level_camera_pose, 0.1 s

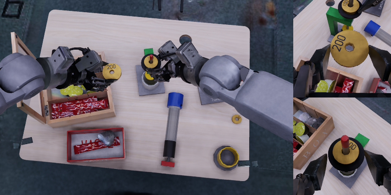R 23 951 398, -51 75 43, 65 0 76, 59. L -106 908 349, 58 74 33, 49 0 -87, 56. Camera 1165, 0 96 29, 100 0 0
R506738349449575543565500576059 L473727337558574533549500413056

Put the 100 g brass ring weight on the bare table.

R505739350449574543565500576060 L473727337559574533549500413015
